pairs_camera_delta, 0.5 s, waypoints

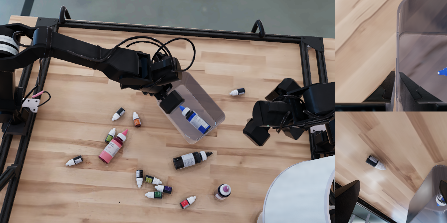R 253 -5 859, -24 -7 97, -64 76 -10, 79. L -10 -75 932, 35 2 94, 63 74 -25, 3. Camera 912, 1 -38 -92

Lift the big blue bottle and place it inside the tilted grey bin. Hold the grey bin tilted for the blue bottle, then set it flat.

R: position x=+0 y=+0 z=+0 grip=+1 | L: position x=-6 y=+2 z=+16 rotation rx=-4.2 ry=+3.5 rz=-1.6 grip=-3
